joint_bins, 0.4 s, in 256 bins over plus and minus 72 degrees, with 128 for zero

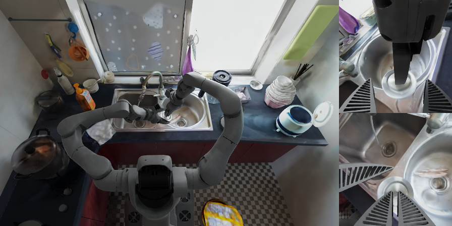R joints 78 -32 -129 -88 141 -63 -5, 504 -58 301, 6 30 -95, 58 -79 -21, 10. L joints -35 55 74 -133 -104 60 27, 494 -41 313, 46 -50 -73, -86 -46 -22, 110. Camera -195 -36 1329, 57 -3 -82, -2 -100 2

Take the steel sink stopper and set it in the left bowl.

131 131 123 127 128 130 132 7 128 126 132 129 132 125 128 220
